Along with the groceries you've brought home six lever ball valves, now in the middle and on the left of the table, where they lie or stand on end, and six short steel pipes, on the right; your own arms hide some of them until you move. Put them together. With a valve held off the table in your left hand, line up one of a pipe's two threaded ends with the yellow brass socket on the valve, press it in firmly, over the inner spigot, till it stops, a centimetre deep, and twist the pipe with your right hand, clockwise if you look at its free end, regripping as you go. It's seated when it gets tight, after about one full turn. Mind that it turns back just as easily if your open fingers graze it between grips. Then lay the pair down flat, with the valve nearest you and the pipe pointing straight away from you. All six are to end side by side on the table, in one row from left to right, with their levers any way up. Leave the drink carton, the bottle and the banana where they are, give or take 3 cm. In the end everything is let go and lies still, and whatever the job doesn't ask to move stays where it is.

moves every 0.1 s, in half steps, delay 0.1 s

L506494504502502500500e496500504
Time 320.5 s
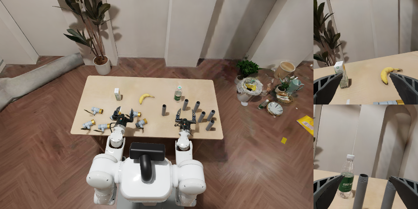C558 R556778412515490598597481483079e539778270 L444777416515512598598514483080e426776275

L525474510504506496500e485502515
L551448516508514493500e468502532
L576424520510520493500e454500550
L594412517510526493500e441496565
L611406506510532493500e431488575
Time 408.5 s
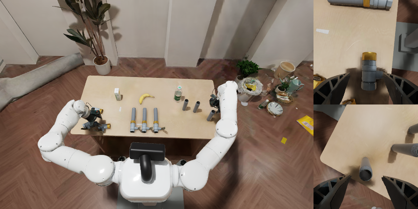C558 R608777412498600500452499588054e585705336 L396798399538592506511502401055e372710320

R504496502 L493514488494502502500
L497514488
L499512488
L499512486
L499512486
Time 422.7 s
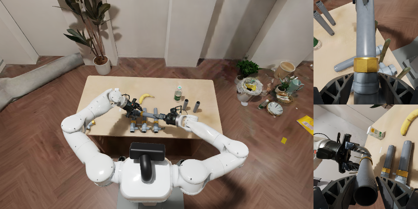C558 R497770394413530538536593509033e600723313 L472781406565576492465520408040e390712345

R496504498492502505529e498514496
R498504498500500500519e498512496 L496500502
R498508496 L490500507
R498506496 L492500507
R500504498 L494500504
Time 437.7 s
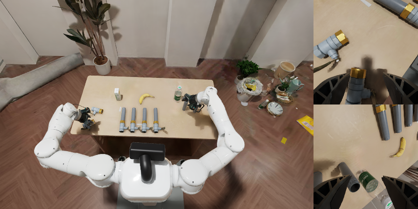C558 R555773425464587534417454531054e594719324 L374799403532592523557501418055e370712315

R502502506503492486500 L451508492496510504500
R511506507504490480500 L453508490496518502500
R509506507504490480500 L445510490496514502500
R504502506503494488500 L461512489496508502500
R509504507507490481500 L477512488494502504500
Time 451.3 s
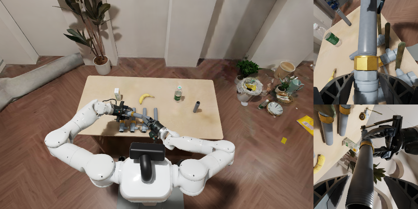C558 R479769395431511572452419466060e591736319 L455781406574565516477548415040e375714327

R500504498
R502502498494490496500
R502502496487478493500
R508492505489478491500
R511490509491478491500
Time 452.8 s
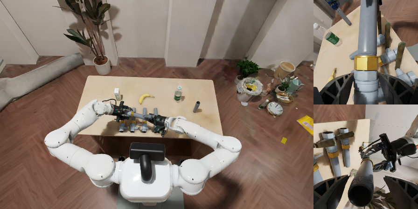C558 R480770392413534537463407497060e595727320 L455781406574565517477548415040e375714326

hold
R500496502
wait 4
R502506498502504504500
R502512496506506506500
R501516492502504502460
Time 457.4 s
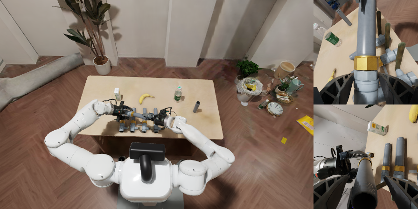C558 R478771393414530541544584531061e590745312 L455781406574565517477548415040e375714326

R502498498591466457500
R502500500591468457500
R502498500593468457500
R502498498593468455500
R502498498591468455500
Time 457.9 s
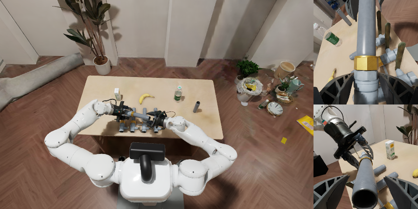C558 R479771393414530541541494591061e592740315 L455781406574565517477548415040e375714326

R500496498591466457500e506486504
R502498498593466457500e504490502
R502500498591468457500
R502500498591468455500
R500498498552482476460
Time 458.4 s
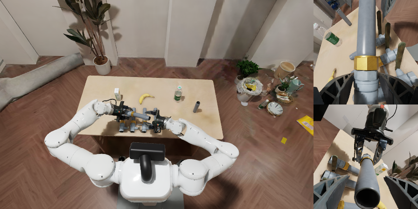C558 R479771393414531541500420560061e593737316 L455781406574565517477548415040e375714326

R500498498510496495460
R500500500500500500472
R502500500500500500486
R502500500500500500486
R500500500500500500486
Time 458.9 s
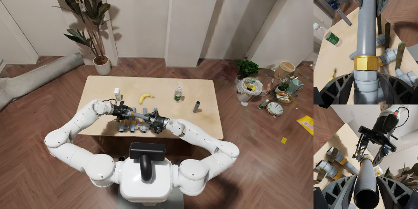C558 R479770393414530541498417556033e593736316 L455781406574565517477548415040e375714326

R498502500
R494502502
R494502502463512517490
R496502500426526534490
R498502500419528538490
R498502500419528538490
R498502500419528538490
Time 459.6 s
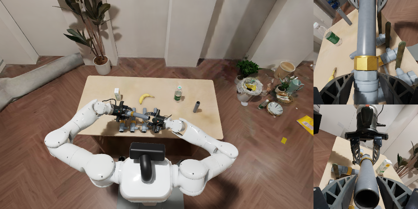C558 R478770393414530541530467589033e592739315 L455781407574565517477548415040e375714326

R498502500419528538490e487536485
R498504500419530538490e485540483
R498504500417530540490
R498504500419528538490
R498504500419528538490
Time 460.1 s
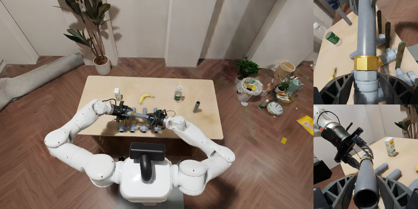C558 R478770393414530540550550570033e589746312 L455781407574565517477548415040e375714326

R498504500419530538490
R498504500417530538490
R498504500419528538490
R500506500419528538490
R500506500419530538490
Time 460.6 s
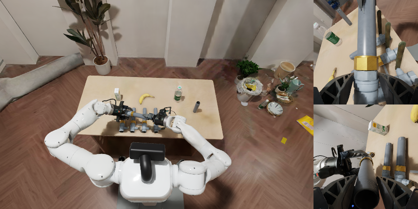C558 R478770393414530541531595496033e586752309 L455781406574565517477548415040e375714326

R498504500419530538490
R496502498454516524529
R498502498488502507529
R500500500498500500519
L496502502
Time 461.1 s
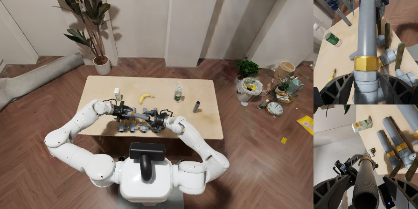C558 R478771393414531541513590459060e584755308 L455781406574565516477548415040e375714326

R498496502 L496502502
R498496502 L496502502
hold
hold
hold
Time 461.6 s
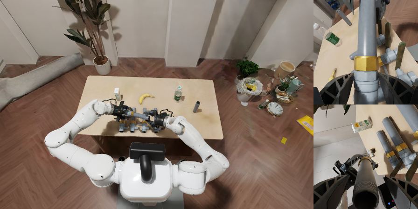C558 R478771393414531541513590459060e585754307 L455781407574565517477548415040e375714326

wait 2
R521492490
R543484479
R556486476 L480508504496492500490
R556488474 L461518509494482500490
R556488474 L454524505490472501490
R556488474e533470455 L464522497484466501490
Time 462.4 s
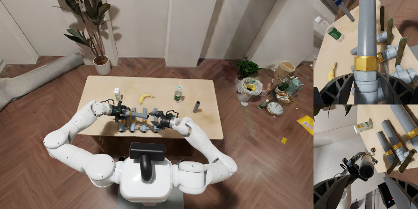C558 R490766388414530541512591460060e592749300 L449784408571566523488544411040e374714324

R548498492515502491493e521482462 L473520490484466501490
R539510509527506486493 L475518490486466501490
R535510511529506484500 L473520488486466501490
R535510513531504482500 L473520488486468499490
R535508515531506484500 L473520488484468499490
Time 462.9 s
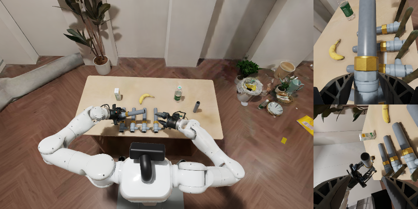C558 R500765390419529551523596481054e597744293 L441788407562570536519531407040e371713317

R535508513531506484500 L473522490484466501490
R535510513531506482500 L475520490486468501490
R535508513529506482500 L473520488486468501490
R535508513529504484500 L471520490486466501490
R535508513531504484500 L473520490486468501490
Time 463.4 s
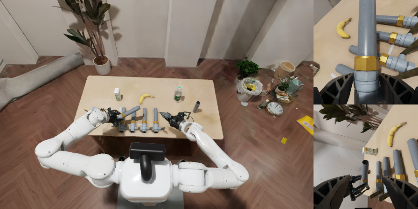C558 R509766395426523563537593509054e599740289 L433793406548576545549519415040e369713313

R537512515531506482500 L475520488486468501490
R535512515529506482500 L473518490486466501490
R533512516529502482500 L473518492486468501490
R533512514529496482500 L475516494486468501490
R533512512525490480500 L475514494486468501490
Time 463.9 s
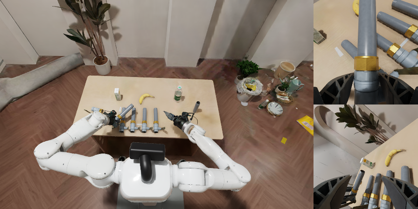C558 R518767399431515571551579534054e600739288 L425799404532583547575508434040e369713312

R531510514522486478500 L477514494488468501490
R529506516524482478500 L478514496488468501490
R529506516524482478500 L478516496486470501490
R529504516522482478500 L478516498486468501490
R529504516522482478500 L474514498488466501490
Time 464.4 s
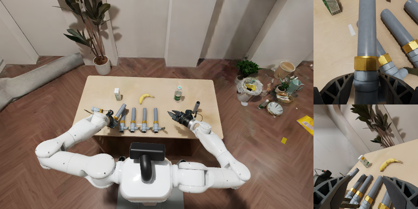C558 R525768402423514562558557559054e600738291 L418804402517589543592501461040e369714313

R529504518522482478500 L474514498488468501490
R527504518522482478500 L472516498488468501490
R527500518524484478500 L472516498488468501490
R527500518525484480500 L472516498488468501490
R527502516523482480500 L482530501492478501490
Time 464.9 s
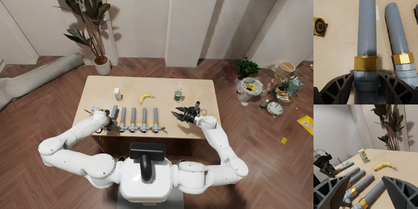C558 R532769406416518552555530578054e599739298 L411809400504594534600498493040e371716317

R527504518522482478500 L488546505496488502490
R527502518524482478500 L496546498
R527500518525482480500 L498536496
R527502518522482478500 L498516500500502500517
R527502518522482478500 L498506500500502500517
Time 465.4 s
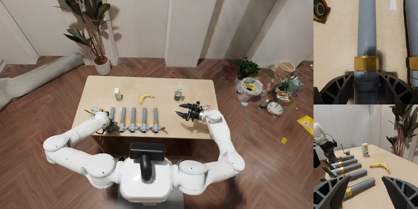C558 R539771410413526541543501590054e597739306 L409817401502595533600498499043e372718320

R527500518525482480500 L496478498500506502512
R527502518522482478500 L492452499500510504500
R527502518522482478500 L485454509505522508500
R525498518525482480500 L481472513505534510500
R525502518522482478500 L479484510503536512500
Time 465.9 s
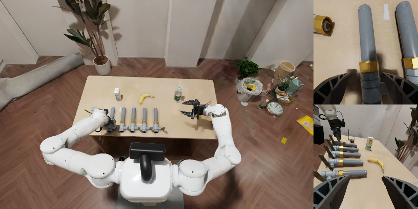C558 R547771413412535532524473593054e593737315 L408808403504594535598503483055e371716318

R527502518522482478500 L475486510503534512500
R527500518525482480500 L475486508503534512500
R527502516522482478500 L473486508503534512500
R525504516516484475500 L473486508501534512500
R525502518514484471500 L471486508501534512500
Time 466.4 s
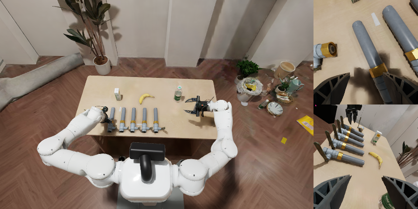C558 R554773417416548526500453588054e590733323 L403803408506592538587514452055e370713316

R525500516510486467500 L471488510503532512500
R523498516505488465500e496456526 L471490508503532512500
R523498514503488466500e496454524 L471494508503534512500
R529498514503488464500 L469498510503534512500
R527498514503488464500 L467504511501532514500
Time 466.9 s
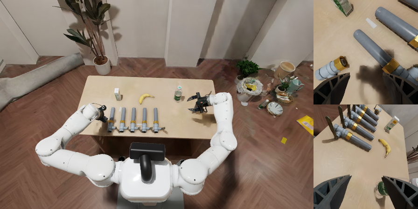C558 R561774420432571519474452584054e588725330 L398798412511591540565524428055e370712316

R523500514501488464500 L465506513501532514500
R523502512501488464500 L469508514503534512500
R521500514503488464500e493464515 L467510513503534512500
R523500512503488466500e495462512 L467510511501534514500
R529498512503488464500 L465510513501532514500
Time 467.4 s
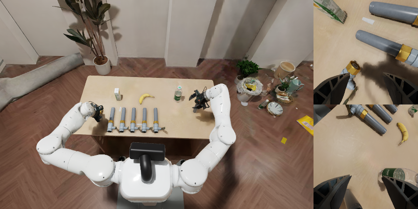C558 R568775424459590515449464579054e585718335 L390798418515590541532535412055e371711318

R527500514503488464500 L467510515501532514500
R521502514501488464500 L465510513501534514500
R521502512501488464500 L465510513501534514500
R521500512503488464500e491474511 L463510513501532514500
R521502510502490468500e493472509 L467510511501530512500
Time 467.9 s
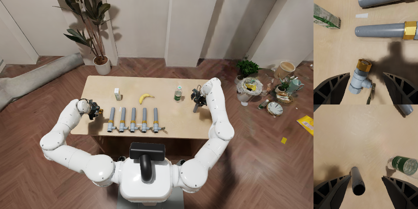C558 R575776427489598514433482572054e582713338 L384798424519590540499541409055e373711323

R523500508502492472500 L468510506501524512500
R517498509502492478500 L472512504499520510500
R508500503499496488500 L484510499498510506500
R506502504499496490500 L482512497499508508500
R512504503501496484500 L482512497499514508500
